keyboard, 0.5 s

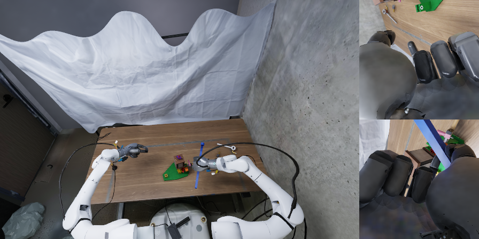R 100 1055 519, 8 75 66, 98 7 -20, 12, tips -65 -154 217, -65 -175 218, -31 -144 124, -10 -148 121, 4 -149 111. L -267 1033 620, 91 38 -15, -19 71 68, 27, tips -51 143 225, -49 179 226, -23 143 133, -4 147 129, 11 154 118. Camera 1311, -2 75 67, 100 3 0

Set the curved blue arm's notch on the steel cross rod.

R> a50 r12 s5 i2 q4 x12 L> d18 r24 s30 k4 e1 l2 x1
